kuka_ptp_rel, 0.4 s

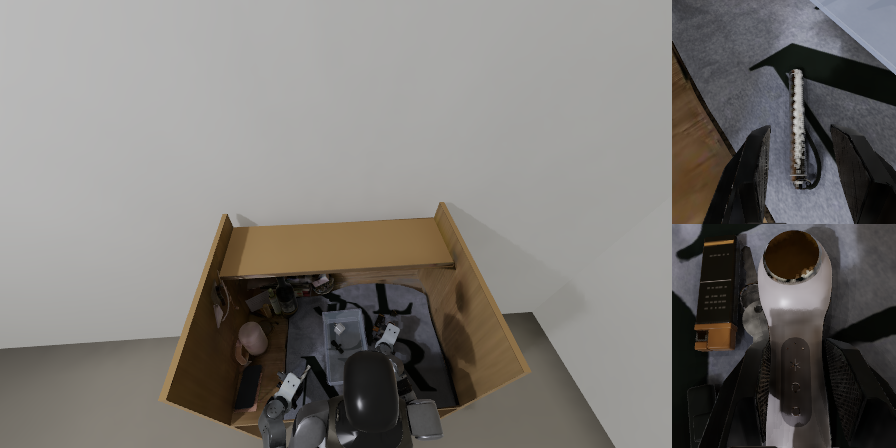R joints -16 -3 15 -11 51 35 -67, 307 -120 20, 65 -26 -71, -47 -88 -11, 30. L joints 47 22 31 -45 -8 23 -49, 132 218 69, 67 -30 -67, -49 -86 -10, 35. Camera -93 65 1111, 69 2 -72, 1 -100 -2

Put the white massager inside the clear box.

R: PTP_REL {A1 1.08, A2 -0.35, A3 0.34, A4 -6.58, A5 0.33, A6 1.27, A7 -2.22}
R: GRIP(0.0)
L: GRIP(35.6)
